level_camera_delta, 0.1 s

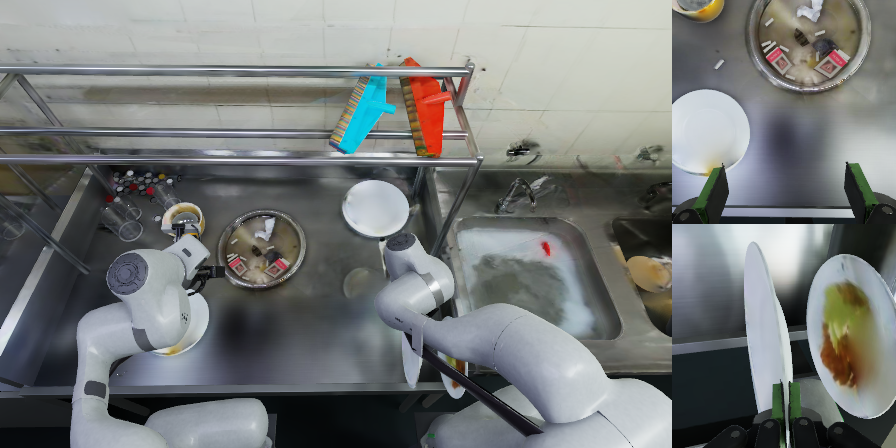R 237 1039 375, 25 94 -22, 97 -24 10, 6. L -339 855 440, 0 89 46, 100 -3 5, 88. Camera 1250, 0 82 57, 100 0 0

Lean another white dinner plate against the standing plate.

R537492488504500496494
